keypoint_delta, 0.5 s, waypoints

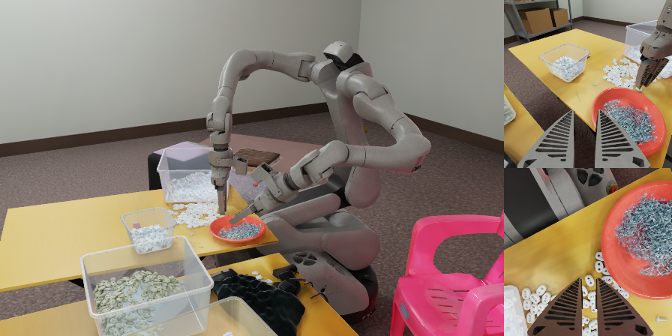R -108 787 1704, 1 100 0, -12 1 -99, 24. L -48 697 1447, -68 65 34, 45 0 89, 39. Camera 822, 0 34 94, 100 0 0

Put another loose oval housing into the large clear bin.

R500517500500501504499501495 L500500500502500504498500496
